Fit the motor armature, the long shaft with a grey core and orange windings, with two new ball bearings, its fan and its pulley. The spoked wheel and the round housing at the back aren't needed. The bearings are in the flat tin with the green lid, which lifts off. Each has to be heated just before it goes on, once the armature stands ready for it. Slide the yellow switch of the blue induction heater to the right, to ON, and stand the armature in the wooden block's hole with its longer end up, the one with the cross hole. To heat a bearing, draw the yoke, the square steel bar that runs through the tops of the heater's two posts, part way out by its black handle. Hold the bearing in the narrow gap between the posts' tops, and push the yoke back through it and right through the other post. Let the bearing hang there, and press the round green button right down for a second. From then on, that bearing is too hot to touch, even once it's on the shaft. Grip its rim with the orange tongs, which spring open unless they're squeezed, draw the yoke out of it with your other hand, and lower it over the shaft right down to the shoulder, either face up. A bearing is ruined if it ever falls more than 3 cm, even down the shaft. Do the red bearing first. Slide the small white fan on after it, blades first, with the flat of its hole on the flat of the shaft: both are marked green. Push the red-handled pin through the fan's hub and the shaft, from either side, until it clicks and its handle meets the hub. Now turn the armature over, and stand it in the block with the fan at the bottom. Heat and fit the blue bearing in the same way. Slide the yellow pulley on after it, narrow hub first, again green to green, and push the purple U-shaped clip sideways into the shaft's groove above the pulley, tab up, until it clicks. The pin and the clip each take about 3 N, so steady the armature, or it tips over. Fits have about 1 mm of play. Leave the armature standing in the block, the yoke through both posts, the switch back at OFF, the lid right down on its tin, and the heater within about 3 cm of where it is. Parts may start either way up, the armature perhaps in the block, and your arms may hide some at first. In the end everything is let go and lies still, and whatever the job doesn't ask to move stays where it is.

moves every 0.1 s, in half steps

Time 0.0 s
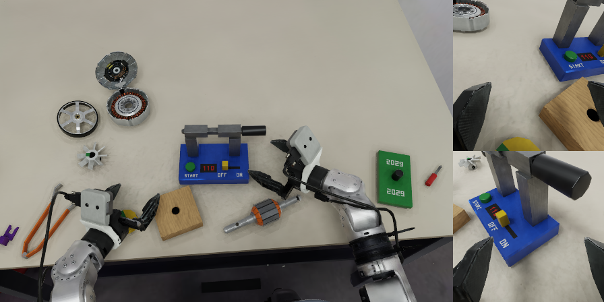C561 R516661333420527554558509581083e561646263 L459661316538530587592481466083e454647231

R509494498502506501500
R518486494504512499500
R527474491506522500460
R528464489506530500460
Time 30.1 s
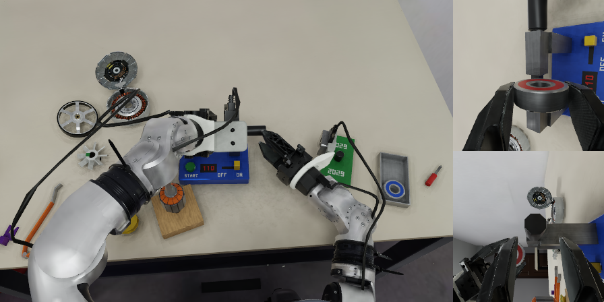C561 R516651338433502574501600498038e547650261 L495644337534578553499557418042e458601270

R498496499
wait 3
R495498505
R487498509502498501500
R478500519
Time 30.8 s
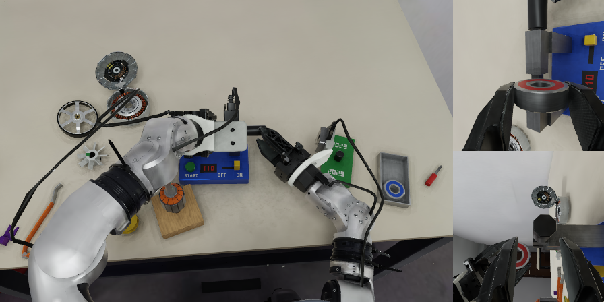C561 R514649339432499573499600501038e546650263 L495644337534578553499557418042e458601270

R473508526
R478510527
R484512523
R493512513
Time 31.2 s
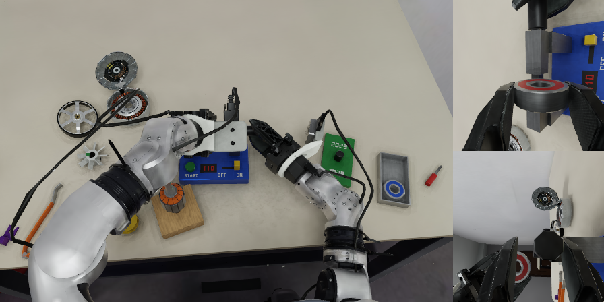C561 R511649344432499573499600500038e545648266 L495644337534578553499557418042e458601270

R497510505
R500508500499500498477
R500506500499500498477
R500506500499500498486
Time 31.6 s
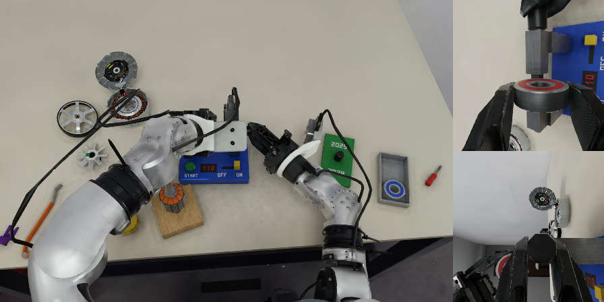C561 R510650344432501573500600499019e545648267 L495644337534578553499557418042e458601270

hold
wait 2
R512502501500500500506
R524502502
R533502500
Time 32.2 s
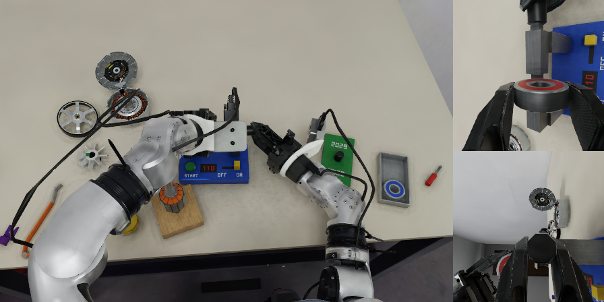C561 R512650344431500573501600500019e546647267 L495644337534578553499557418042e458601270

R539502500
R541502500
R544502499
R544504499
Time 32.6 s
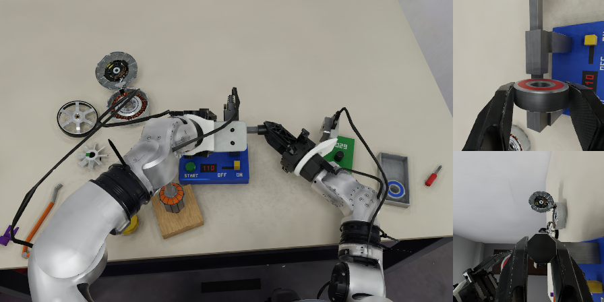C561 R519650344431501572501600500019e550646268 L495644337534578553499557418042e458601270

R544504499
R544504499
R546504499
R542504498
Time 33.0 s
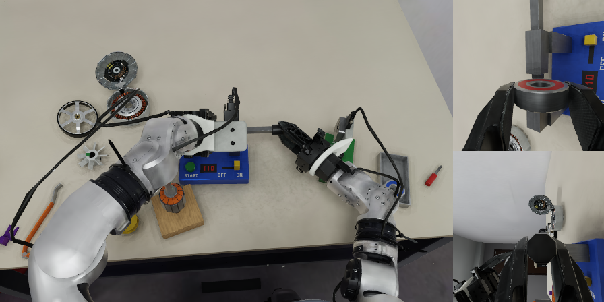C561 R526650344431501572501600500019e555645269 L495644337534578553499557418042e458601270

R539504500
R527504501
R516504500
R508502500
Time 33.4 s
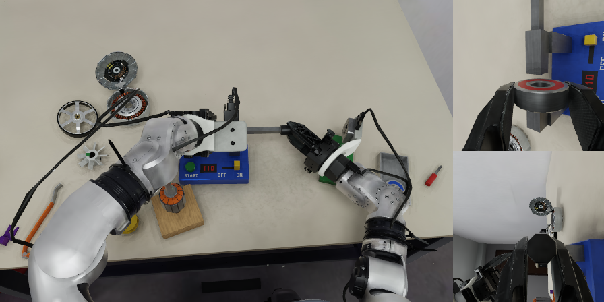C561 R529650344431500573500600500019e557644269 L495644337534578553499557418042e458601270

R506502500
R508502500
R506500502
hold
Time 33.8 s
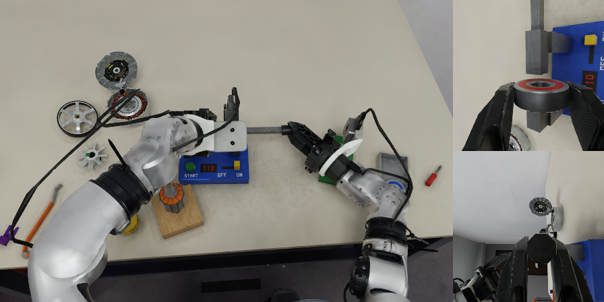C561 R529650344431500573500600500019e557644269 L495644337534578553499557418042e458601270

hold
hold
L499508504
L497514510501496498490
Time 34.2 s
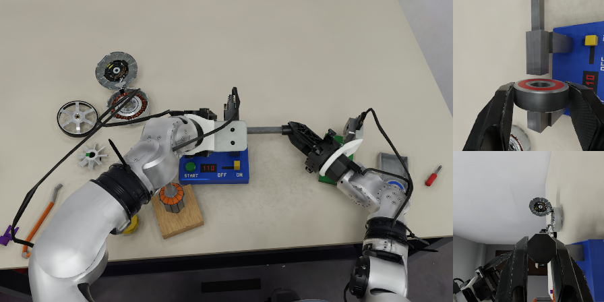C561 R530650344431501573500600499019e557644269 L495644337534578553499557418042e459601270

L496524514
L495530517
L497530520
L494530521
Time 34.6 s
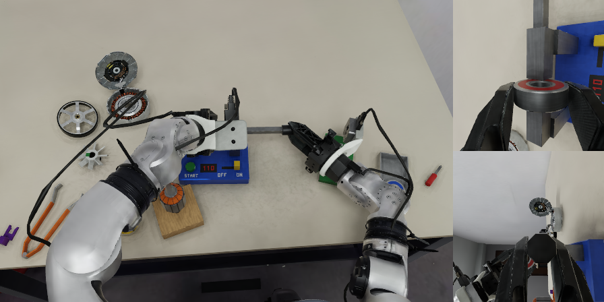C561 R530650344431501573500600499019e557644269 L495649340533577554501557418042e462604272

L495530517
L496528515
L496520509
L495512503
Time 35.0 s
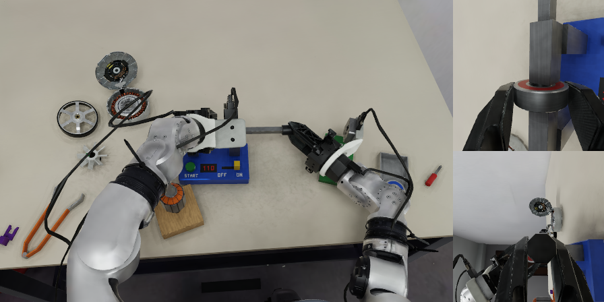C561 R530650344431501573500600499019e557644269 L495652343534577555501558418042e466607273

L497508497
L499508496
L497510495
L497508497
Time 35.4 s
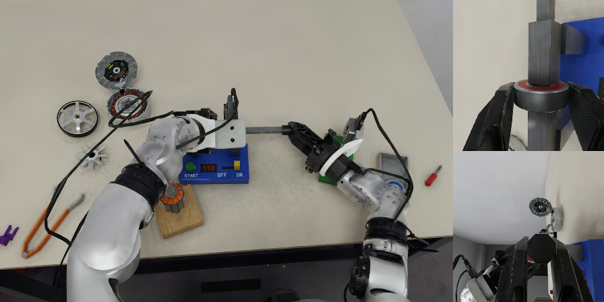C561 R530650344431501573500600499019e557644269 L495652343534577554501558418042e466607273

L497506497
hold
hold
hold
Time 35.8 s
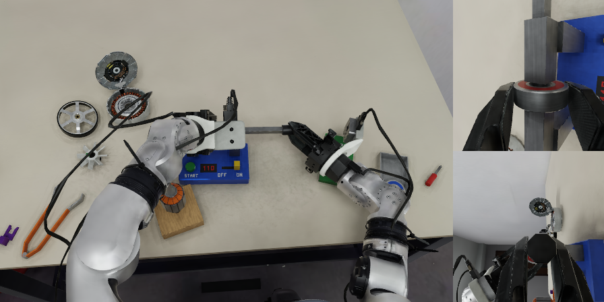C561 R530650344431501573500600499019e557644269 L495653342533577554501557418042e465607273

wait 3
L498502501
R492500500
R482502499
R476500498
R471500499
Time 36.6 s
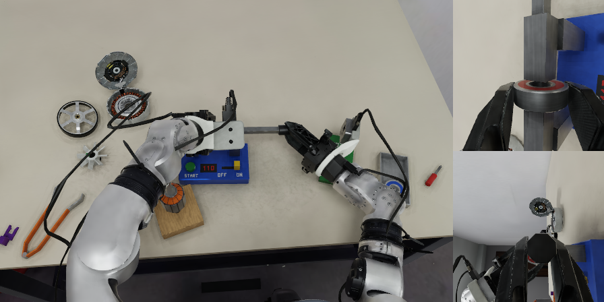C561 R528650344432500573500600500019e556645269 L494653342533577554501557418042e465608273

R472500497
R470500496
R469500498
R469500498
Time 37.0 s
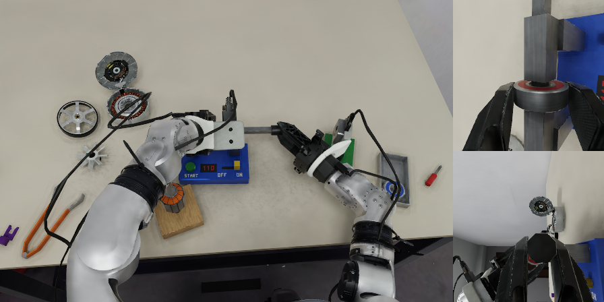C561 R524650344432500574500600499019e553646268 L494653343533577554501557418042e466608273

R478500498
R484498498
R488500497
R488500497
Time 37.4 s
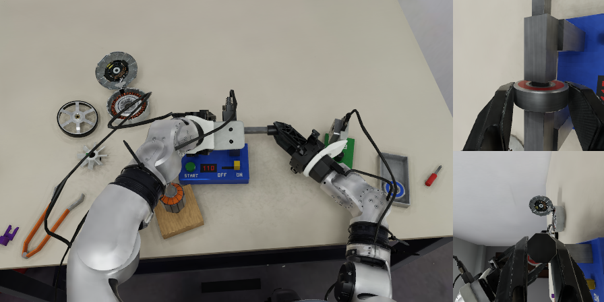C561 R523650344432501574500600499019e552646268 L494653343533577554501557418042e466608273

R490500497
R490500497
R492500498
R494500498
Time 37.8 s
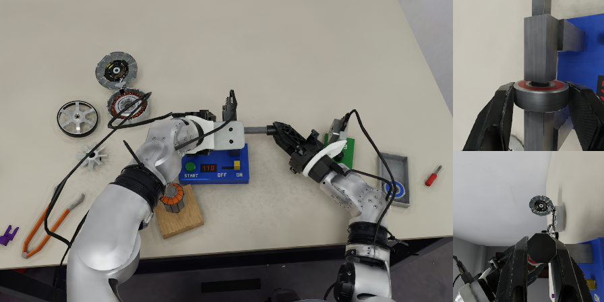C561 R522650344432500574500600499019e552646268 L494653343533577554501557418042e466608273

R496500499
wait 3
R488500499
R477500500
R469500500
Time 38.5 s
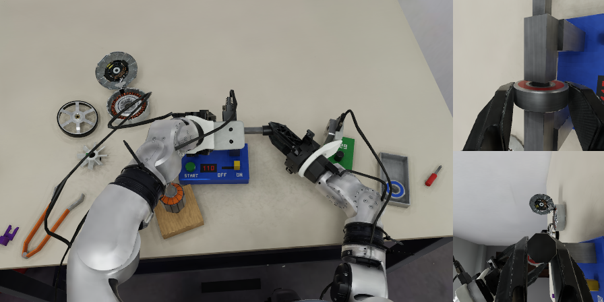C561 R520650344432500573500600499019e550647268 L494653343533577554501557418042e466608273

R467500500502502501500
R465500499
R465500499
R469500500
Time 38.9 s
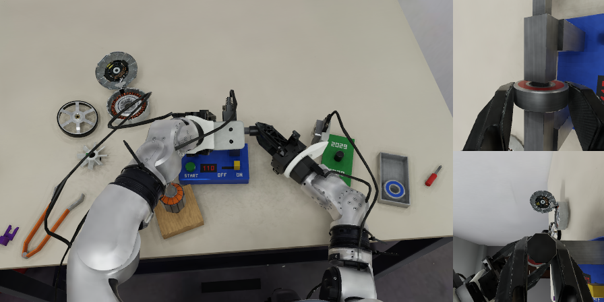C561 R513650344433499574499600500019e546648267 L494653343533577554501557418042e466608273

R471500499
R482500499
R492500500
L500500500500500500517
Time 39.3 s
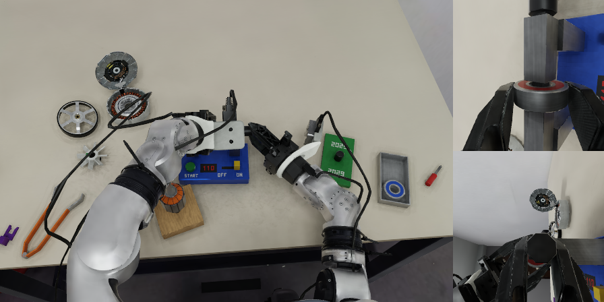C561 R511650344433500574500600500019e544648266 L494653342533577554501557418042e466608273

L500500500500500500517
L500500500500500500516
hold
hold
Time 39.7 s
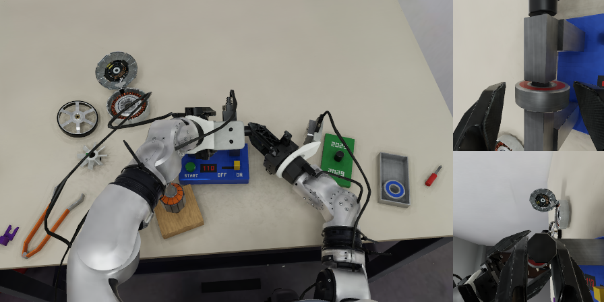C561 R510650344433500574500600500019e544648266 L494653342533577554501557418058e465607272

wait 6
L502488492
L502478484
L503458474
L507444467
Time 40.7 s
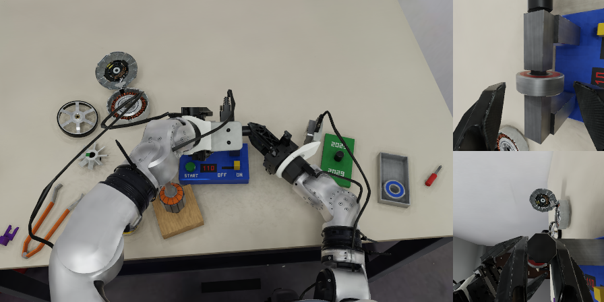C561 R510650344433500574500600500019e544648266 L493649340532578554500557418058e461604271

L501444480495496495500
L495450495494492492500
L467454514489484485500
L440452526489476479500
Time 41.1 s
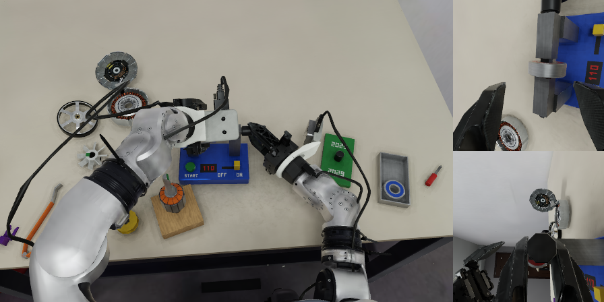C561 R510650344433500574500600500019e544648266 L489641339531579552507553415058e459600270

R500500500500500500517 L408462528492468469524
R500500500500500500517 L393472522494466461524
R500498500500500500511 L384494501496464458515
L380508485501460457500
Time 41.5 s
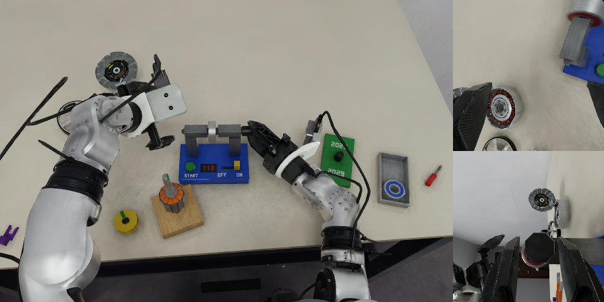C561 R510651344433500574500600500035e544648266 L468639342534575556536545418082e454602267

L382524455503454457500
R502496501 L399536437505454458500
R511496490 L409542421506454462500
R518498480 L420544417508456463500
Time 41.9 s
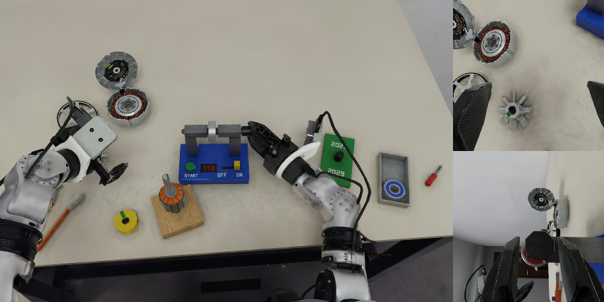C561 R511651343432501574501600500035e545648266 L445649329529569567569533435082e438607252

R523500467502498499500 L421544415508456463500
R525500461505496495500 L418542417510454461500
R510500463512488485500 L415542422510456461500e481534421
R494500467519482476500 L408544424512456462500e492540434
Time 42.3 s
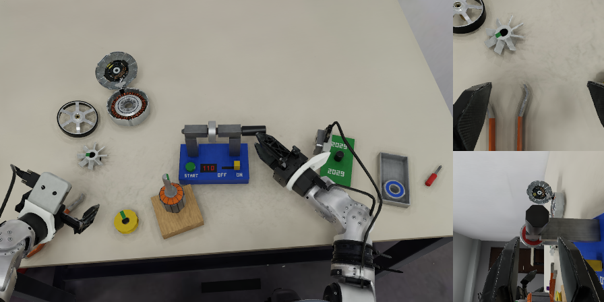C561 R514650337430501571506600504035e547650262 L430663311524564573589516458082e432613236

R476508467526474457465 L414534442513462466500
R460516463529468443465 L416522456514466471500
R453518465532466432478 L440514470512476478500
R450518470534468426500 L455510476508482486500
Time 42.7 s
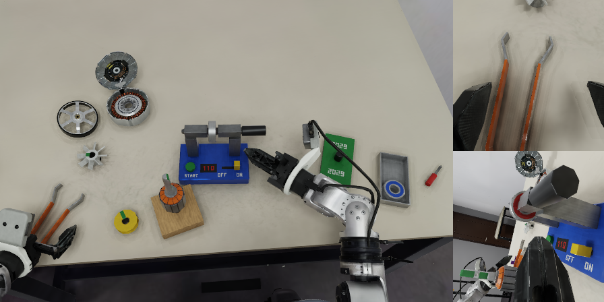C561 R507652331420515558535590525000e552649263 L418669303520557580597502475082e432619232

R446516478536470425500 L472500487504490493500
R448518485537474423500 L485496494503494497500
R447524490538474425500 L493496496
R446528494540474426500 L496496499
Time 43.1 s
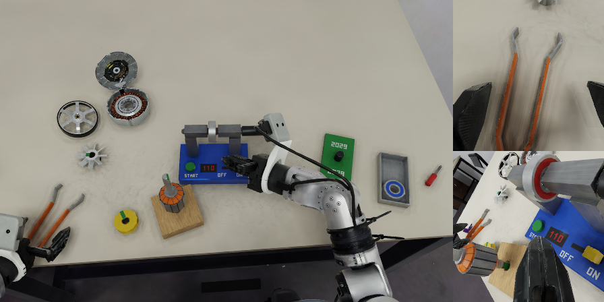C561 R496654328421538549561559552000e552646269 L416669302519556581597501477082e433620232

R444536502543474429500 L497496497
R440540507545474429500 L497498497
R446542517541478438500 L497498497
R453542523535482445500 L496498499
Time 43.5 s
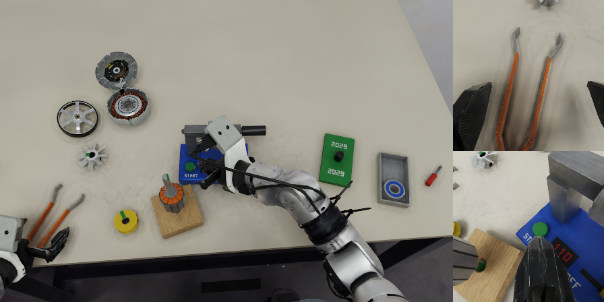C561 R485659328431555548565517574000e547640276 L416669302518555581598500478082e433620231

R467534523525490461500
R480524520517496473500
R494512515507500487500
R500502515505502495500
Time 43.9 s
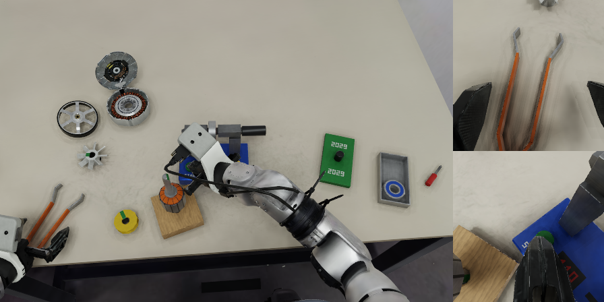C561 R481664330437560549562501578000e543638279 L416669302518555581598500478082e433620231

R505496514
R503494511
R505494512
R505494512
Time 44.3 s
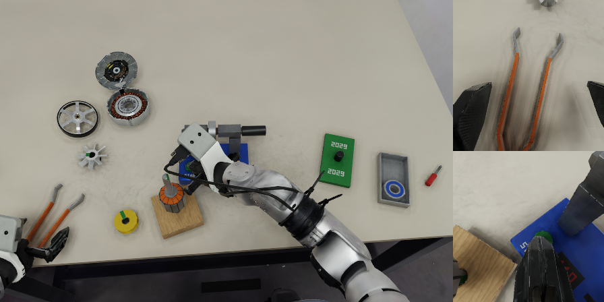C561 R481664330437560549562500578000e543637279 L416669302518555581598500478082e433620231

R504494509
R502494507
R501496504
hold
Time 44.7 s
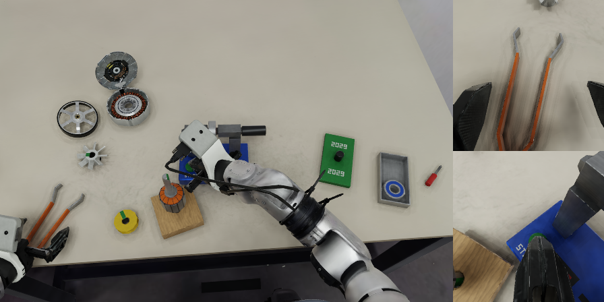C561 R481663331438560551563500578000e542637279 L416669302518555581598500478082e433620231

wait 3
R500508500 L501506504
R500516500498502499500 L502514507
R501522498 L503526513
R501530496 L506534518
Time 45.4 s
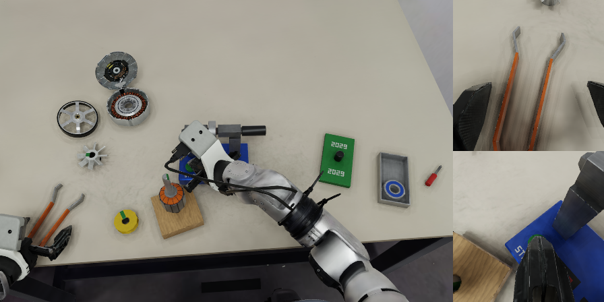C561 R481665332438559551564500577000e542638279 L416671304518554582598499479082e434622233

R503530497 L504534516
R501528496 L499528510
R501520496 L501516502497502503468
R502518494 L506510500498502501468
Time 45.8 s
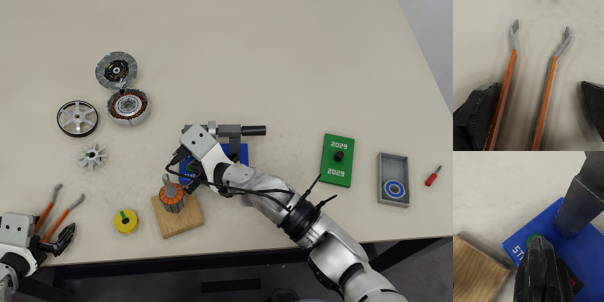C561 R481667332438559552564500577000e542638278 L416675305518554582598500479063e436626237

R504516493 L509504496498504501480
R504514493 L511504497
R504514493 L509504496
R504514493 L507506498
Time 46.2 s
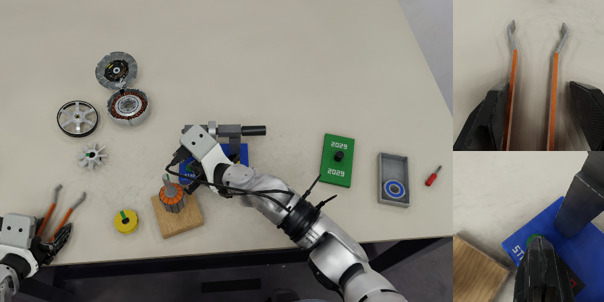C561 R481667332438559552564500577000e542638278 L417675305518554582598500478051e436626236

R504512493 L504506499
R503510495 L502504499
R503510495 L504504499498502501484
R503510495 L504502499498502501484
